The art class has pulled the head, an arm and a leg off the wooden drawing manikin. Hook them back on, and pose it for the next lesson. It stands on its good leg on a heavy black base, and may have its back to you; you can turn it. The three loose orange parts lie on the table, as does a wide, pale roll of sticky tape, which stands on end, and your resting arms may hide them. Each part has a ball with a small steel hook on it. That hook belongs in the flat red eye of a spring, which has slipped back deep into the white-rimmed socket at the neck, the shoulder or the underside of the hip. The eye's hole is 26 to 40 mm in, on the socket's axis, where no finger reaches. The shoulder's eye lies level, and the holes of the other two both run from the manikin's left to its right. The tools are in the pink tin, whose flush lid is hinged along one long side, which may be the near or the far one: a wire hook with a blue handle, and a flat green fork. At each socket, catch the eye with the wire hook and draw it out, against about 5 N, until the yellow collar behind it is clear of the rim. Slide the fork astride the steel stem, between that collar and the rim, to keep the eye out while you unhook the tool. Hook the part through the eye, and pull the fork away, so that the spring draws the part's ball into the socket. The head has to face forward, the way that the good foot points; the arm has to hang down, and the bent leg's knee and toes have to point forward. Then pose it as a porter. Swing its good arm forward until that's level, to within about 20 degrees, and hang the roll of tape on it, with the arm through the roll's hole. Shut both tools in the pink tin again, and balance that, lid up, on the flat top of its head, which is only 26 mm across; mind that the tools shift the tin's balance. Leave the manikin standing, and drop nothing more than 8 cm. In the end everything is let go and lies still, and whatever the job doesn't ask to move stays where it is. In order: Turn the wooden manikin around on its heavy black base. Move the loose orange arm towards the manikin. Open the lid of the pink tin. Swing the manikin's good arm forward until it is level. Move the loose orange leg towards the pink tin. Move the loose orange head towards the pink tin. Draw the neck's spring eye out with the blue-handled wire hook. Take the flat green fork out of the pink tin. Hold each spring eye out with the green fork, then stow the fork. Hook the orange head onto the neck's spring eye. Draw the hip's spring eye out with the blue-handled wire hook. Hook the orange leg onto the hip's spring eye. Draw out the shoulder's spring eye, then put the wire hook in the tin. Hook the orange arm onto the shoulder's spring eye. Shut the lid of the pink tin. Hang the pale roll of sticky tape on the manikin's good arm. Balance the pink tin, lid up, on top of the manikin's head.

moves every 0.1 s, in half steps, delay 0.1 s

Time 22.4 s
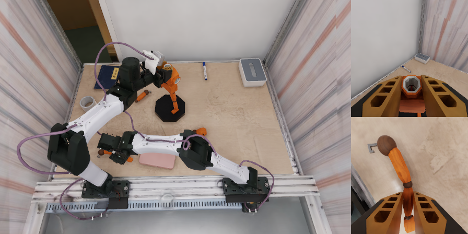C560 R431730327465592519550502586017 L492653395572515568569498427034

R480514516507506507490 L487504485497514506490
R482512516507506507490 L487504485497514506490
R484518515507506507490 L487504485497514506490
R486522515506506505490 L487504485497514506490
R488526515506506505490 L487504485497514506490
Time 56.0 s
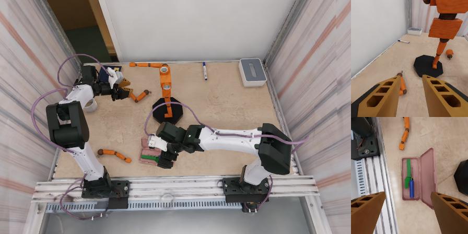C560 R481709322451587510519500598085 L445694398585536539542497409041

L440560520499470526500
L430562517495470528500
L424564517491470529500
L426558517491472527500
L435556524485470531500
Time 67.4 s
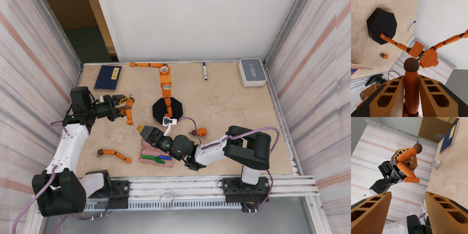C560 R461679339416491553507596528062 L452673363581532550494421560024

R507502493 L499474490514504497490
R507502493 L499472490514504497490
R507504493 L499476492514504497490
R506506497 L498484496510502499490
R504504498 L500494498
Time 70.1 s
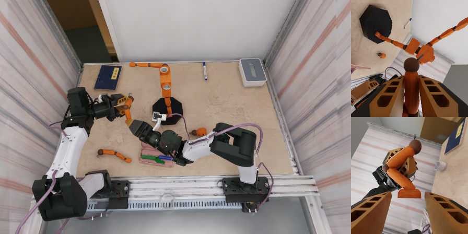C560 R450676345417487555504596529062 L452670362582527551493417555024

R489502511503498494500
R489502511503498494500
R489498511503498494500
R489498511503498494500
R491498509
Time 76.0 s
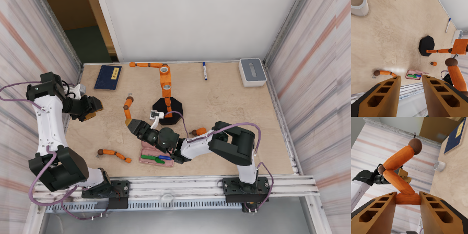C560 R448678347416489554506595529039 L419677355541585533582450528039

L451512507505522553500
L449506511509522553500
L460500514510518541500
L463498512510516539500
L465498511510516537500
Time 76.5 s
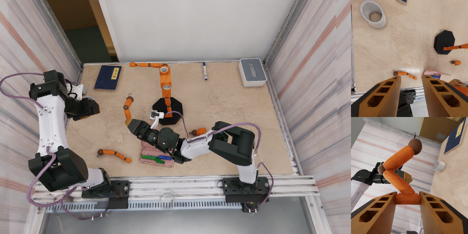C560 R448678347416489554506595529039 L413680354521593530595473517039

L469500509509514535500
L471504507507514533500
L473508507505512531500
L477506508505510527500
L479506506506510525500
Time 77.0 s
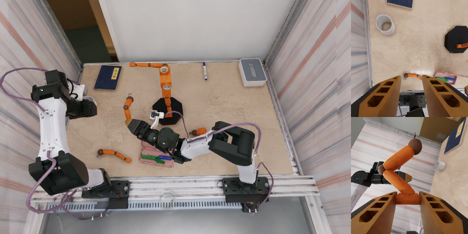C560 R448677347416489554506595529039 L408681354506594532599490508039

L481504506506510523500
L485504505504508519500
L489502505503506512500
L493502505503504508500
L493500507503502506500
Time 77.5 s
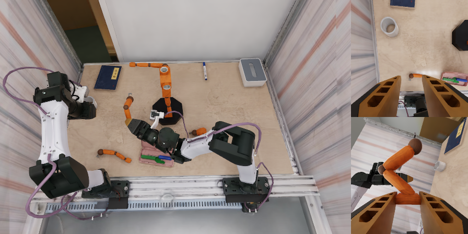C560 R448677347416489554506595529039 L407682354501594533600498504039

L495500508503502506500
L495498508503500506500
L495500508501500506500
L495500506
L498500504
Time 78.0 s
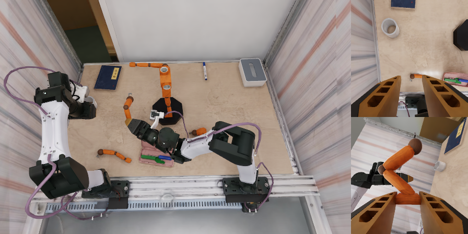C560 R448677347416489554506595529039 L406682354499594534600499503039

hold
hold
hold
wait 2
R492518499505494486490
R484538496511488471490
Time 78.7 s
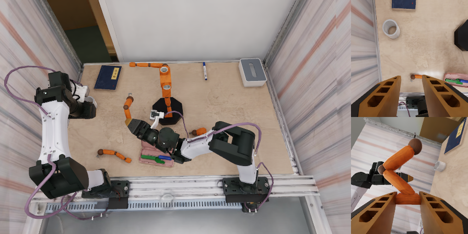C560 R448677347416489554506595530039 L406682355498594534600501503039

R478554500514484459490
R474562501517482453490
R472568501517480451490
R472572501517480449490
R474580501515480447490
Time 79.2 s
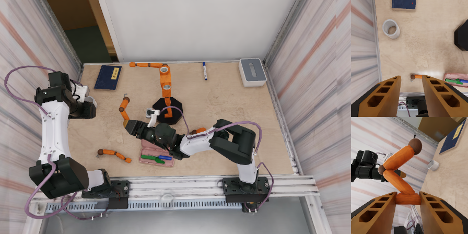C560 R445682348412501548522589539039 L406682355498594534600501503039

R476588504515480445490
R476596504514480443490
R478604504514480441490
R478614504512480441490
R480626504510480439490
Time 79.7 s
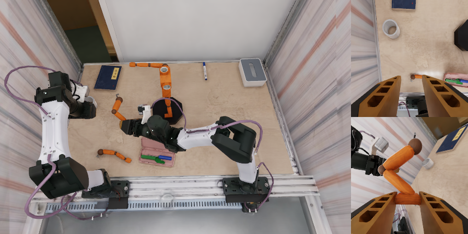C560 R441686350410516541538576553039 L406682355498594534600501503039

R481634504510480437490
R485632505510482437490
R487626505510482439490
R489622505510482439490
R490624503510482439490
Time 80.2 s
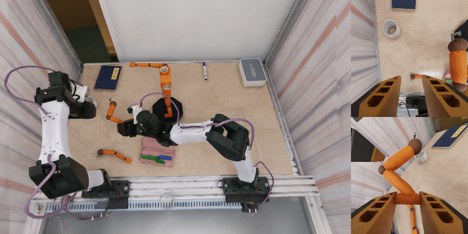C560 R435696352414536537551557564039 L406682355498594534600501503039

R490624499510480439490
R494628499508482437490
R498630500508482437490
R500630500508484437490
R504630498510484437490
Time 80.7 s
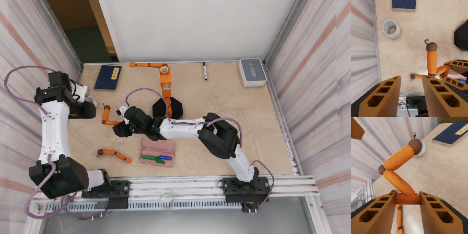C560 R430705354422554533556535575039 L406682355498594534600501503039

R506628501510486435490
R508628503510486435490
R506624499510486439490
R507622493510488441490
R507616489507490446490
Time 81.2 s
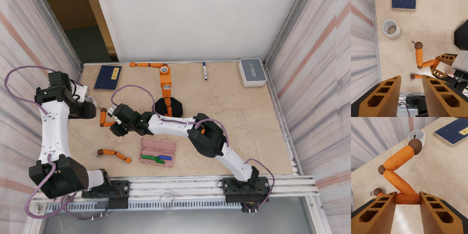C560 R426713359435568534556513582039 L406682355498594534600501503039

R503608486507490452490
R503604486504492462490
R503602488501496468490
R509596487499498474490
R511596487496500478490
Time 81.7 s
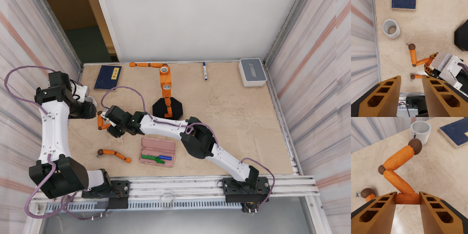C560 R422718360442573536553500585039 L406682355498594534600501503039

R512596485496500481490
R510594485496500483490
R512596485496500483490
R512598485496500483490
R514602483496500481490
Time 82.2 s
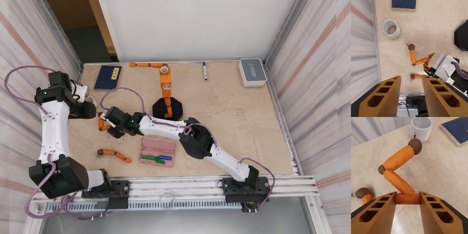C560 R422720360443574536552499585039 L406682355498594534600501503039

R514606483494502481490
R514604483496502481490
R514596483496502483490
R512588483495502485490
R512584483495500485490
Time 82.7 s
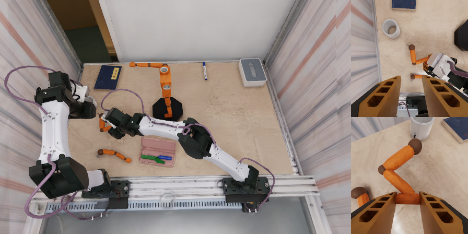C560 R423723360445575536553498585039 L406682355498594534600501503039

R512586483495500485490
R512580483495500485490
R511560489495502489490
R506526497
R500496504
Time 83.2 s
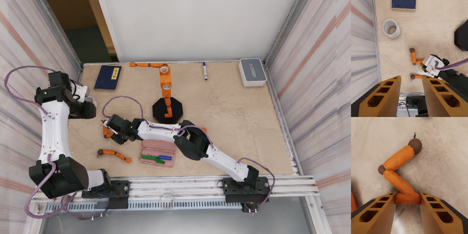C560 R424735357450580534552496586039 L406682355498594534600501503039

R500490504
R500490504
R500490504
R500490504
R500490504
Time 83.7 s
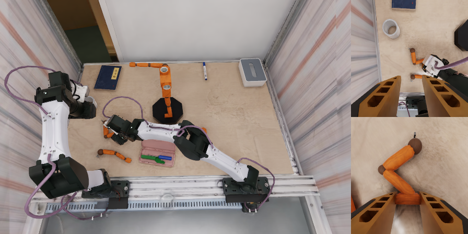C560 R424735357450580534552496585039 L406682355498594534600501503039

R500490504
R500490504
R500490502
R498490500
R498490502
R498490500
R498490502
R498492500
R498492500
R498492500
R498492502
R500492502
R500496500
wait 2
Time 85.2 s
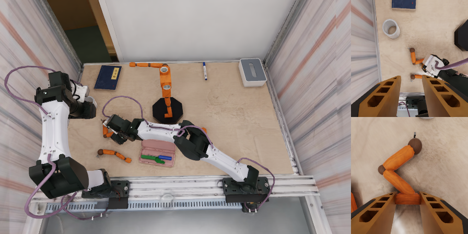C560 R424734357449579534553497585039 L406682355498594534600501503039

R502498498500500498514
R502498500500500500511
R502498500500500500508
hold
hold
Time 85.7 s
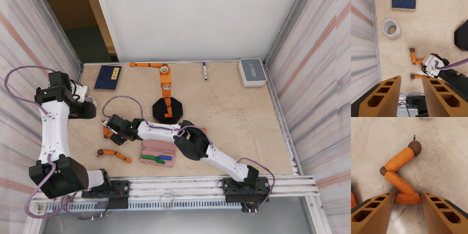C560 R424734357449579534553497585050 L406682355498594534600501503039

hold
R506476497500500496500
R512450497499500494500
R524422504500504498500
R529398513503506506500
R527408513505508509500
R549434511504510504500
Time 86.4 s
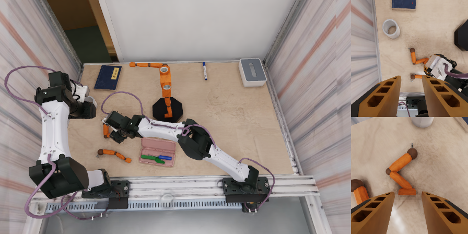C560 R426724357450579535553497585050 L406682355498594534600501503039

R571466513502512500500
R583486514500514498500
R581476518502514500500
R573460517506514505500
R573456513506514505500
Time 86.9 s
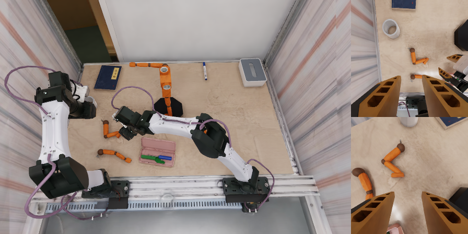C560 R441716357455581537558495581050 L406682355498594534600501503039

R549468513506510505500
R551474513506510505500 L513496489502494500500
R561482510504510500500 L524490478504488498500
R582484506504512496500 L535486469506482499500
R555480510504510500500 L525488468504484498500
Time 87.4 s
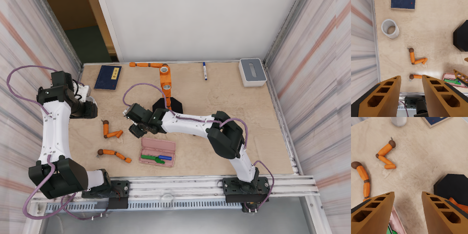C560 R456710357458581541563493578050 L410681354498594535600500505039

R557476510504510500500 L533490467508484499500
R568482507504510496500 L543494470510482499500
R588490503503512492500 L557492468512482499500
R596484503503512490500 L561484474518480500500
R598484504501512490500 L558486478520476500500
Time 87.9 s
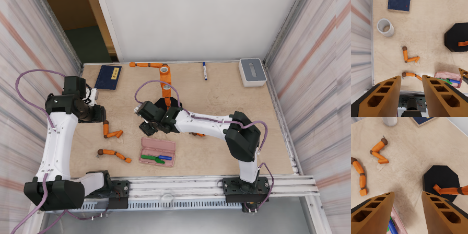C560 R467703357460579546566491574050 L420678349497592540600499508039

R600490500501512488500 L556490481522474498500
R605498496500510484500 L558490488524474496500
R605502494498508482500 L557488496528474497500
R605502494498508482500 L558486502531476495500
R607504495498508482500 L562486506533476493540
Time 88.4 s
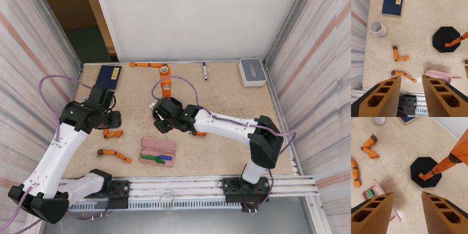C560 R486696358465579550572489568050 L438677344496587549599499511039

R607508493496506480500 L565486510533478491540
R605510490496504480500 L567486513533478491535
R603512490494504479500 L569492515531480491515
R603514490492504479500 L573496515529482491508
R601514490490502479500 L575496515529484489500
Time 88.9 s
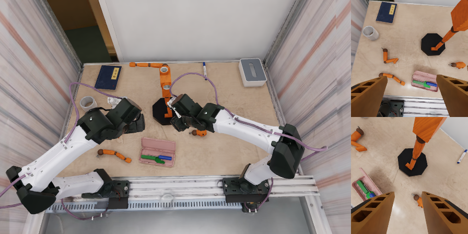C560 R503692358471580552575485564050 L453676342497581559599495511093

R602518488488502481500 L577496514529484489500
R600522486486500483500 L579496514529486487500
R594524481483498484500 L581494514529486487500
R592526483481498486500 L583492516530488485500
R590526483479498488500 L587490517530488485500
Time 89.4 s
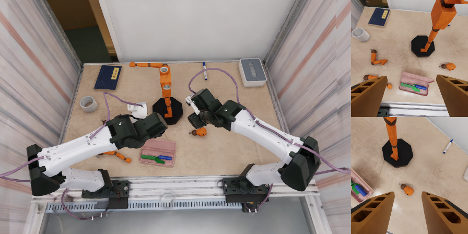C560 R522689359479582553579482558050 L469680340498574567599493511093

R586528484477496488500 L587486519530490485500
R584530486475496489500 L589488517530490485500
R582532486473496493500 L589492517530490485500
R578530486472498495500 L585494516528492485500
R575528489470498497500 L585498516528492485500
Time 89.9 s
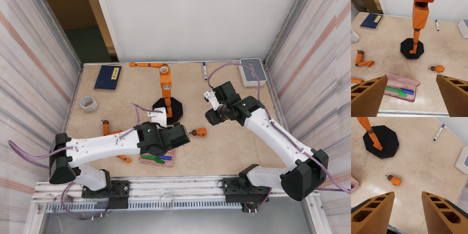C560 R543690362488587548584483552050 L489684340499566575599489510093

R573526493470500501500 L585500516526492484500
R570522499472502503500 L585502514526494484500
R564518506471502505500 L585510514523494486500
R559522510469502505500 L583514514523494488500
R553524509469504507500 L581516516521496488500
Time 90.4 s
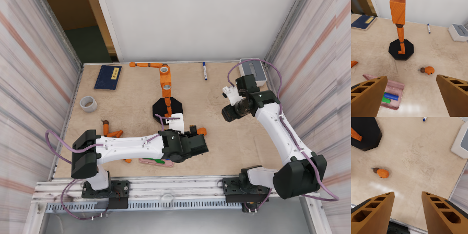C560 R561691365492592538589489544050 L505690340501559581598486510093

R545524509473504507500 L577524516521496488500
R538522506475502510500 L575530515519498488500
R531520507477502510500 L575532515517498488500
R523520508479502508500 L571540515513500489500
R515520508481502508500 L565546516511502489500
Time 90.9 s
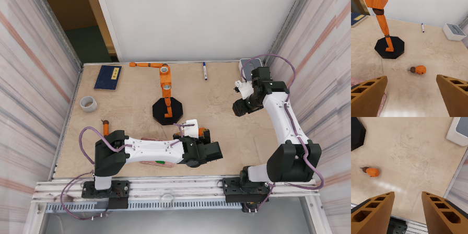C560 R572692369494595531593494536050 L518700341503555583598483508093

R512520505483500508500 L559548516509502491500
R504520500485498509500 L547556517507504495500
R496520496485496509500 L536558518504504498500
R491518493487494509500 L526552517
R491518493487494507500 L515538516
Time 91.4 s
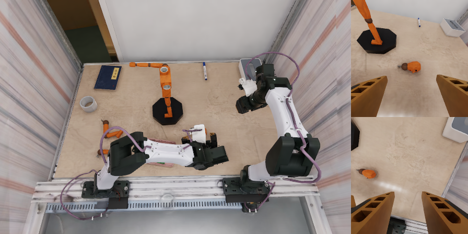C560 R575692370495595530594494534050 L526711342506554584598480506093

R490518495487494507500 L505538513500502502500
R490518495487494507500 L499540512497504506500
R492516495489496507500 L493548509497504508500
R495510493493498505500 L491552511497502510500
R496502496 L489546513497502510500
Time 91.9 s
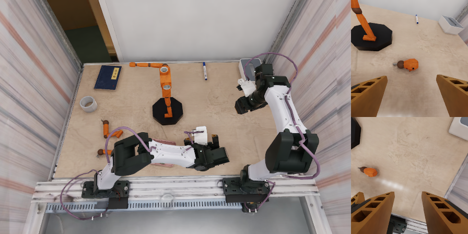C560 R574694370492597525593499536050 L528716342508555583598479504093

L487538513499500508500
L483534514499500508500
L481536514499498510500
L478538516499498510500
L480534516499498510500
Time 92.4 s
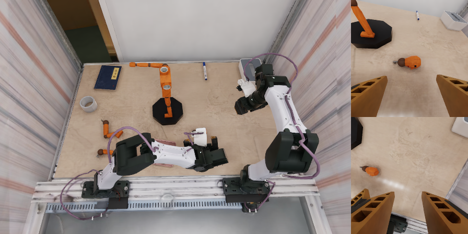C560 R573694369491597524593500536050 L528719342508556583598481504093

L483528514499498508500
L485524513499500508500
L487522513499500508500
L487522513499500508500
L487522513499498506500
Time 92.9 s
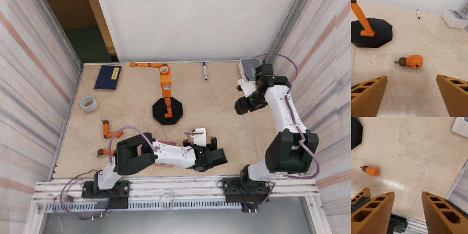C560 R573694369491597524593500536050 L527720343507556582598482504093

L487520511499498506500
L491514507
L498504502
hold
hold
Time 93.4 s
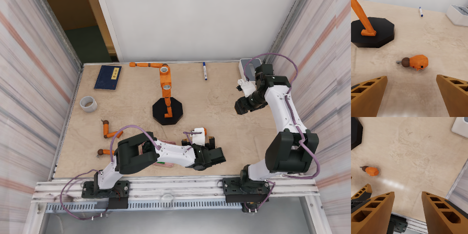C560 R573694369491597524593500536050 L525723344505557582599485505093

hold
L507502509502504498500
L514506517502506496500
L514512525502506496500
L511514529500504496500
L508512521
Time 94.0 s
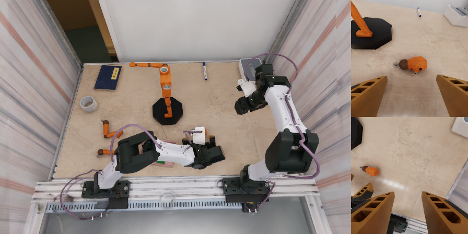C560 R573694369491597524593500536050 L526724347507556582599484503093

L507510515
L505510513
L505512515500504498500
L501512512
L499512512
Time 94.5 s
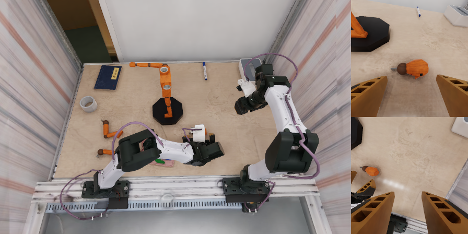C560 R573694369491597524593500536050 L526727350508556582599484501093

L499510510500500500500
L499510510
L499508508
L501504506
hold
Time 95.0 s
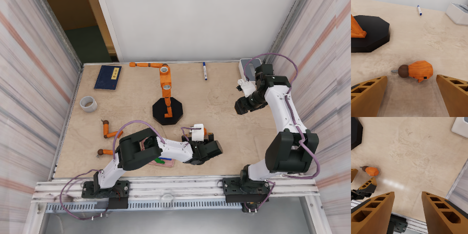C560 R573694369491597524593500536050 L526728352508556582599484501093

hold
hold
L501506506
L501508510500498500500
L501512514
L503510514500496502500
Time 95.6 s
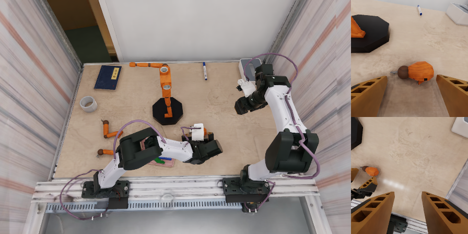C560 R573694369491597524593500536050 L525730353507556582599485502093

L506506517
L508502517500496498500
L510496519
L514494519500496496500
L515492516
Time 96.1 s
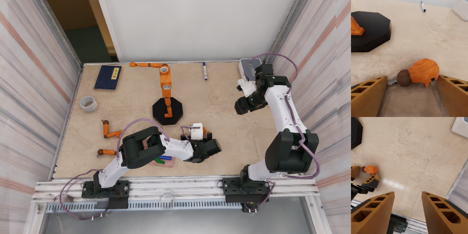C560 R573694369491597524593500536050 L524732355504557582599487504093

L513492511
L510492505
L510494503
L510494503
L510492503
L506494503
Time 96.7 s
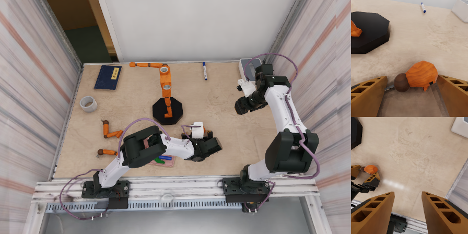C560 R573694369491597524593500536050 L526732356504557582599486504093

L502494502
hold
hold
hold
hold
